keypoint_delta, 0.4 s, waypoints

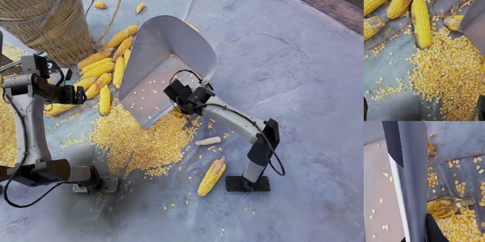R 45 709 501, 8 67 74, 63 54 -56, 4. L -425 650 443, 0 89 46, 100 0 0, 98. Camera 972, 1 89 46, 100 -1 0

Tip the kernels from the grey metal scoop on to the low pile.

R494503495508497501503492506 L500500500
